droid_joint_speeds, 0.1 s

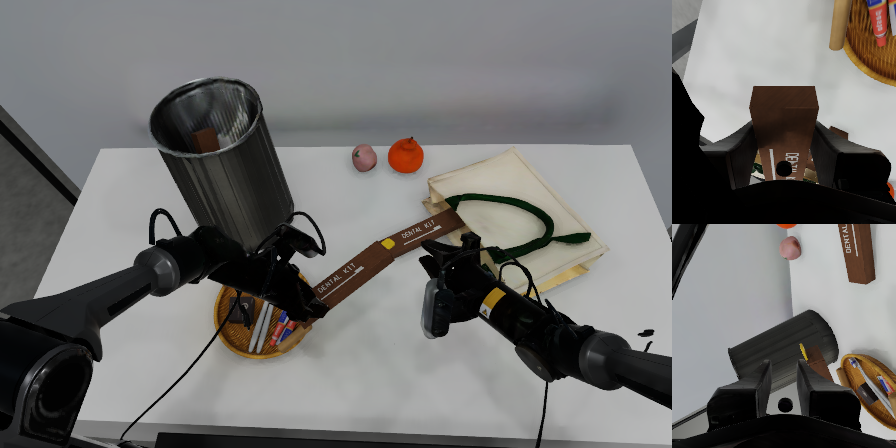R joints 24 94 -29 -14 -39 -62, 330 -70 235, 74 58 -33, -46 9 -88, 22. L joints -16 95 -49 -46 44 64, 270 116 175, 6 -55 -83, 73 59 -34, 44. Camera -9 7 851, 54 10 -84, 7 -99 -8

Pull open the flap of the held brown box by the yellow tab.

[0.00, 0.01, 0.02, 0.02, -0.03, -0.02, 0.77, -0.02, 0.02, -0.04, 0.06, 0.03, -0.04, 0.58]
